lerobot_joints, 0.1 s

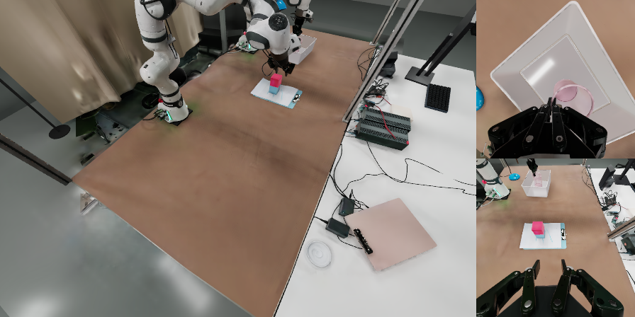R joints 6 9 14 -109 33 124 -88, 559 -201 309, -2 53 -85, 100 3 -1, 52. L joints 5 -11 15 -159 6 145 -34, 351 654 117, -4 -1 -100, 76 -65 -2, 5. Camera 857 -1151 898, -30 48 -82, 86 51 -1
{"right_j1.pos": 6.4, "right_j2.pos": 9.3, "right_j3.pos": 14.2, "right_j4.pos": -108.9, "right_j5.pos": 33.3, "right_j6.pos": 123.9, "right_j7.pos": -87.7, "right_grip.pos": 59, "left_j1.pos": 4.7, "left_j2.pos": -11.1, "left_j3.pos": 14.7, "left_j4.pos": -158.8, "left_j5.pos": 5.9, "left_j6.pos": 145.3, "left_j7.pos": -33.8, "left_grip.pos": 5}

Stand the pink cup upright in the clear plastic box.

{"right_j1.pos": 6.4, "right_j2.pos": 9.3, "right_j3.pos": 14.2, "right_j4.pos": -108.9, "right_j5.pos": 33.3, "right_j6.pos": 123.9, "right_j7.pos": -87.7, "right_grip.pos": 60, "left_j1.pos": 4.4, "left_j2.pos": -8.3, "left_j3.pos": 14.9, "left_j4.pos": -158.4, "left_j5.pos": 4.9, "left_j6.pos": 149.7, "left_j7.pos": -34.1, "left_grip.pos": 0}
